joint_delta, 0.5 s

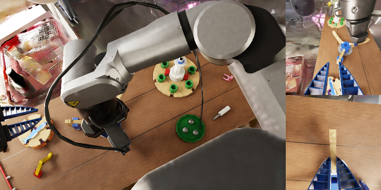R joints -111 -28 97 -82 60 -72 -27, 305 25 186, -23 -3 -97, -11 99 0, 10. L joints -50 78 -43 -81 -37 -72 -3, 403 182 296, 2 -86 -51, -100 -3 0, 22. Camera 131 19 878, 32 -16 -93, -45 -89 0

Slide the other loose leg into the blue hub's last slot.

R503505508500503509500490 L500500500500500500500501
